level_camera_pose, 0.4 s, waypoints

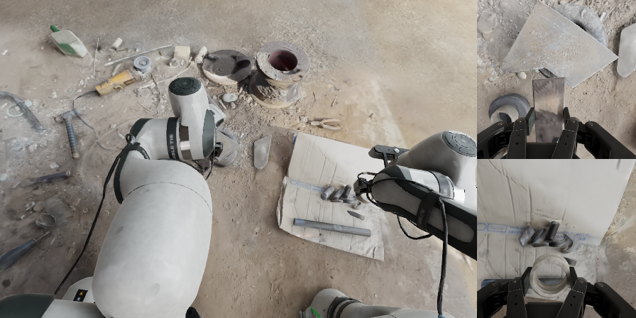R 435 728 210, -1 100 -1, 98 1 -18, 59. L -118 712 338, -2 100 -1, 100 2 -2, 47. Camera 893, 0 91 42, 100 0 0
R609682303499600499598501482059 L470678334498600499600502498047

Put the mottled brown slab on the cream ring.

R572682305500600499599500486019 L441681319499600501586501450007
